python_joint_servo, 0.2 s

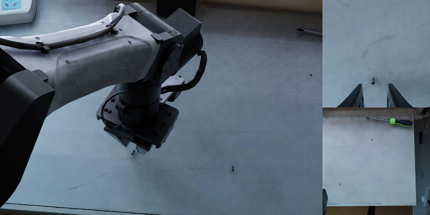R joints -12 77 98 -85 -6 -11, 272 -273 318, 46 1 -89, 1 -100 -1, 98. L joints -35 113 74 -61 4 -12, 248 41 30, -17 4 -98, -39 -92 3, 27. Camera 2 0 718, 41 1 -91, 8 -100 3
right.servo_j([-0.216, 1.348, 1.719, -1.480, -0.106, -0.195])
right.gripper.move(0.098)
left.servo_j([-0.618, 1.972, 1.294, -1.059, 0.068, -0.208])
left.gripper.move(0.027)

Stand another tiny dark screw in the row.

left.servo_j([-0.623, 1.969, 1.283, -1.067, 0.048, -0.214])
